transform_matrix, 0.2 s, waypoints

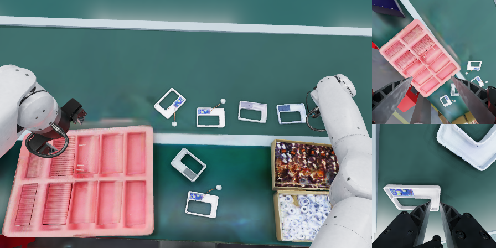R 546 -470 10, 24 -35 -91, 83 56 0, 16. L 329 300 284, 0 0 -100, 80 -60 0, 82. Camera 100 6 1084, 32 1 -95, 3 -100 0
right matrix: -0.505 0.830 0.239 0.546 0.753 0.558 -0.348 -0.470 -0.422 0.004 -0.907 0.010; gripper: 0.016
left matrix: 0.603 0.797 0.000 0.329 0.797 -0.603 -0.004 0.300 -0.003 0.002 -1.000 0.284; gripper: 0.082

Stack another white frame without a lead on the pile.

right matrix: -0.506 0.828 0.240 0.546 0.753 0.560 -0.346 -0.468 -0.421 0.005 -0.907 0.019; gripper: 0.007
left matrix: 0.603 0.798 0.000 0.329 0.798 -0.603 -0.004 0.300 -0.003 0.002 -1.000 0.284; gripper: 0.083
